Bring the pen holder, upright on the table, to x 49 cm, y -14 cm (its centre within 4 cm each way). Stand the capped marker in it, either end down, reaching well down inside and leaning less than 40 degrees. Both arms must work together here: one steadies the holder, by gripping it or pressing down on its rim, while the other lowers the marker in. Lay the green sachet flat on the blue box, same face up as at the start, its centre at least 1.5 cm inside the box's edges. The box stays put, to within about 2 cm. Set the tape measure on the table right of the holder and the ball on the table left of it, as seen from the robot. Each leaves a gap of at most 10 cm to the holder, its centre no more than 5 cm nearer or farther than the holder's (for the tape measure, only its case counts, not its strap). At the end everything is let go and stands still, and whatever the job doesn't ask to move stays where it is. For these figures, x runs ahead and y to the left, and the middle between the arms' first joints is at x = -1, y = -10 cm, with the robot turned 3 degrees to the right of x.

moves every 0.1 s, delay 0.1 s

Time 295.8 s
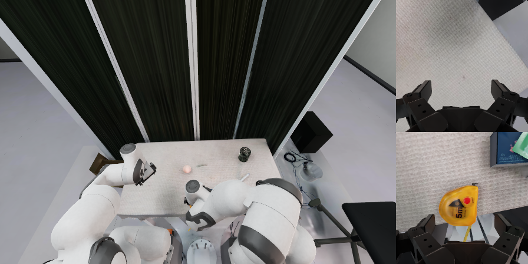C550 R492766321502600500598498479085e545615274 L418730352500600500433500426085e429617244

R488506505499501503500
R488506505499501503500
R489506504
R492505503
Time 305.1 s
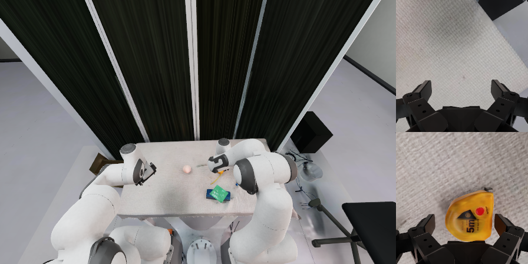C550 R537775391500600500586500449085e557630313 L418730352500600500433500426085e429617244

hold
hold
hold
R500496500 L507502501500498500460
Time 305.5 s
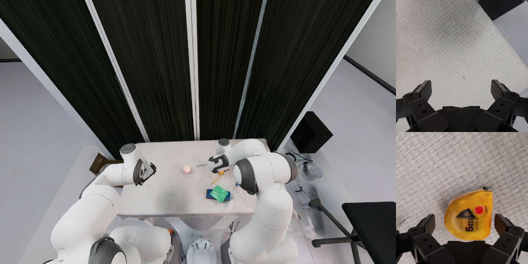C550 R537775391500600500586500449085e557629313 L418730352500600500433500426085e429617244

R500491500 L515504501500496499460
R500480500499503502500 L529507502500492499460
R500470499497506504500 L542510504500488499473
R504460501495511509500 L558514506500485498488
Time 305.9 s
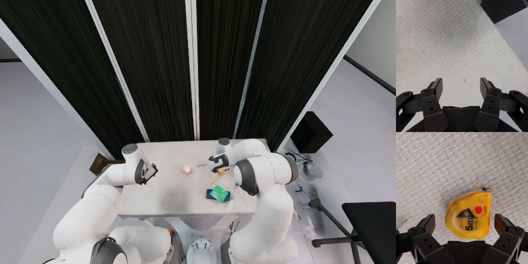C550 R537772391500600500585500448085e558628311 L422731351501600500436500423049e430617244

R507453504494514513500 L570517507500482498500
R518453512492517517460 L579521508500480497500
R526456519491521520460 L583524509499478497500
R537466528490523523460 L584526510498478497500
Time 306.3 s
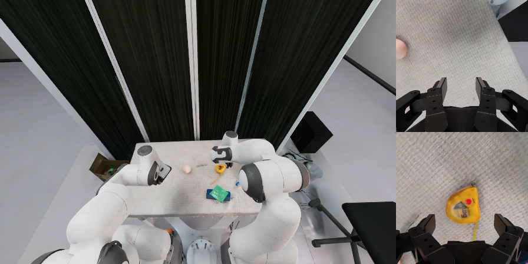C550 R542759391490599495575504434077e561624305 L442734352504600502451503413042e431616246

R543475535489525525474 L584528511498477498500
R548484541489525526490 L585528512498477497500
R551491546490526527500 L587527514497477497500
R552497552490526527500 L589526516497478496500
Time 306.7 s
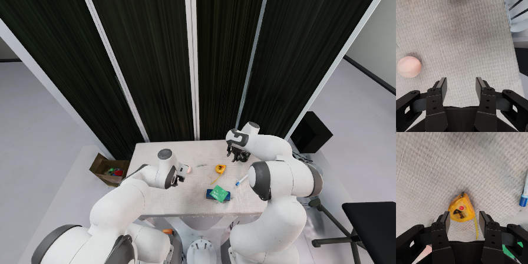C550 R558748397468594490552509415043e569624304 L466740352506600504473505404042e434614255

R552500554490526528500 L591526517497478496500
R552500556490526528500 L593527517497477496500
R552499557490527528500 L594529515496477496500
R547501555491525525500 L595530514496477495500
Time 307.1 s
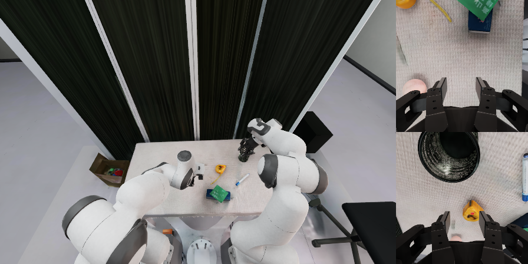C550 R577744407444583493523508403043e581632312 L491745354508600506496506400042e441613269

R543504551493523523500 L595530515497478496500
R532508545495518520500 L595530515497478496500
R523510538497514517500 L596531515497478496500
R512511531499509513500 L596531514497478496500
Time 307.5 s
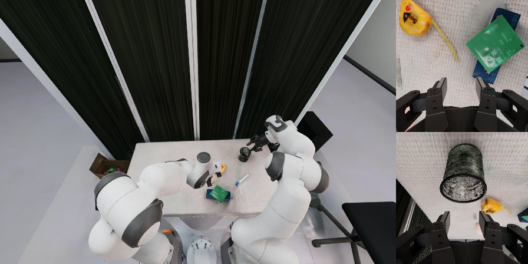C550 R592744417430571501499501400043e592643318 L516750356510599507520505402042e450616284

R504511525500505510500 L596532514498478496500
R498507520501503508500 L594533515498478496500
R496503517502502506500 L591535516499478497500
R496501515502501506500 L582536516499481498500
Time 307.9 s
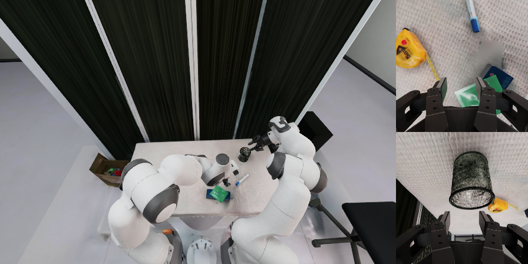C550 R595748420427568503494498400043e596649321 L542755357513599508542502409042e460622298

R495500514503501506500 L574538515500483498500
R495500514503501506500 L559537514500486499500
R495501513503501505500 L547534513500489500500
R496503511502501504500 L532530512501493501500
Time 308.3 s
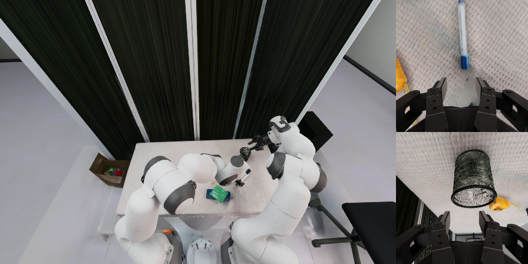C550 R595747421425567504493498400043e597650322 L561762359515598509557498418042e473631305

R497503508502500503500 L521526511501496501500
R498502505 L513519509502498502500
R500500503 L509515507
L508511506
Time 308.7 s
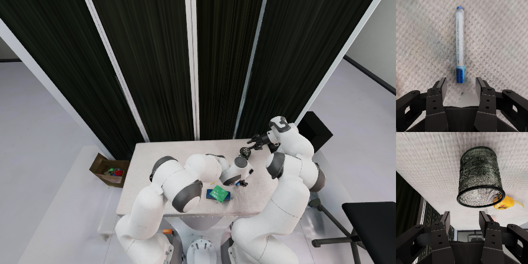C550 R594748424423564505492499400043e597653323 L566767360515598509561498421042e477636308

R501497499 L508510504
R500498498 L507510504
R500499497 L507511504
R500499497 L507510503
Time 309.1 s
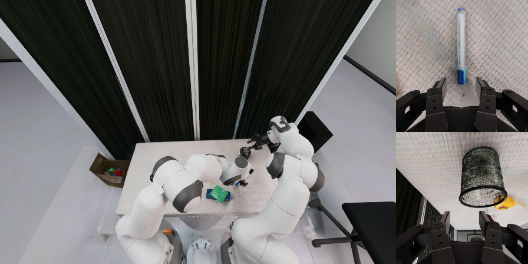C550 R594748424423564506493500400043e598653323 L567767361514598510561499421042e478637308

R500499497 L506509502
R500499497 L503506502
R500499497 L501502502
R500499497 L499498501
